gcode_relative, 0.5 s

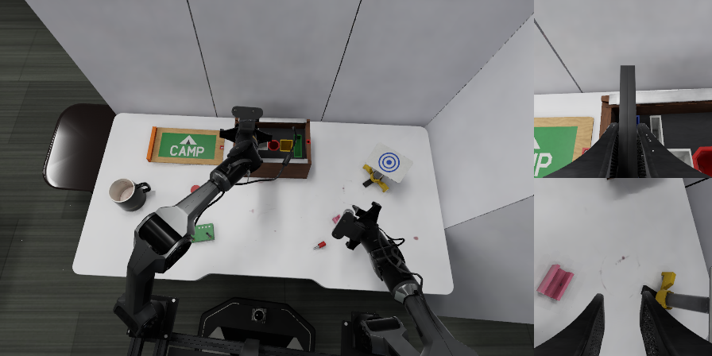R 304 -252 147, 70 12 -71, 69 -37 62, 24. L 530 78 212, 76 12 -64, 5 -99 -13, 12. Camera 52 -18 996, 37 3 -93, 7 -100 0

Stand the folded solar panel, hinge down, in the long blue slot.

T1 G91 G1 X0.0 Y0.0 Z0.0 A0.0 B0.0 C0.0 S25.6
T2 G91 G1 X0.7 Y-0.3 Z-13.5 A0.0 B0.0 C0.0 S0.0
